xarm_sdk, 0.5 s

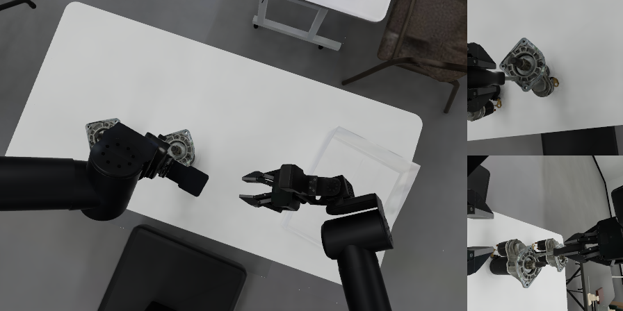R 452 -121 285, -26 82 -50, 96 21 -17, 35. L 446 98 300, 6 8 -99, -99 14 -5, 23. Camera 430 -98 1156, 9 4 -99, 36 -93 0
right.set_servo_cartesian([451.7, -121.2, 285.3, -161.5, -58.0, 86.2])
right.set_gripper_position(276)
left.set_servo_cartesian([445.9, 97.7, 299.7, -177.2, 5.2, -97.9])
left.set_gripper_position(183)

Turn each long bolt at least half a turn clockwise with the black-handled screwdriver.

right.set_servo_cartesian([451.6, -121.0, 285.1, -161.3, -57.9, 86.1])
right.set_gripper_position(279)
left.set_servo_cartesian([442.7, 103.8, 299.5, -176.9, 5.3, -120.7])
left.set_gripper_position(0)
